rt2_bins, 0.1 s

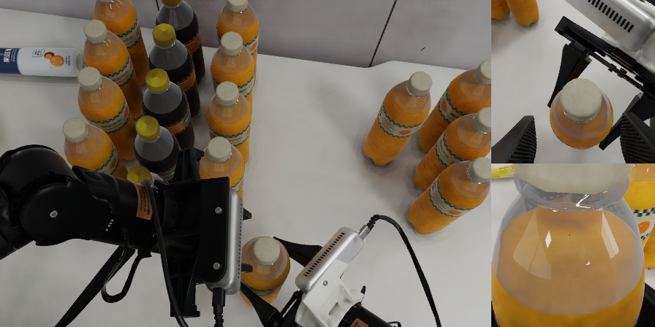R 201 -37 192, 47 80 -38, 86 -51 0, 65. L 204 -5 306, 10 -66 -74, -99 -16 1, 51. Camera 80 -32 865, 35 6 -93, 15 -99 0

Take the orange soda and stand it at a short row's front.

0 128 128 128 128 128 128 127 128 128 128 128 128 128 123
